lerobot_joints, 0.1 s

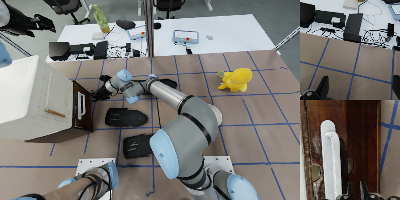R joints 125 -41 71 -149 -38 34, 482 381 166, -22 82 -53, 14 -52 -85, 14. L joints -70 -88 -83 -57 86 4, 645 439 527, 66 16 -74, 23 -97 0, 88. Camera 181 -22 798, 41 4 -91, -2 -100 -5
{"right_j1.pos": 124.9, "right_j2.pos": -41.5, "right_j3.pos": 71.4, "right_j4.pos": -149.3, "right_j5.pos": -37.7, "right_j6.pos": 34.1, "right_grip.pos": 16, "left_j1.pos": -70.4, "left_j2.pos": -88.0, "left_j3.pos": -83.4, "left_j4.pos": -56.6, "left_j5.pos": 86.4, "left_j6.pos": 3.6, "left_grip.pos": 100}

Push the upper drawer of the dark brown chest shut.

{"right_j1.pos": 118.7, "right_j2.pos": -54.1, "right_j3.pos": 82.4, "right_j4.pos": -135.6, "right_j5.pos": -41.9, "right_j6.pos": 20.9, "right_grip.pos": 63, "left_j1.pos": -70.4, "left_j2.pos": -88.0, "left_j3.pos": -83.4, "left_j4.pos": -56.6, "left_j5.pos": 86.4, "left_j6.pos": 3.6, "left_grip.pos": 100}
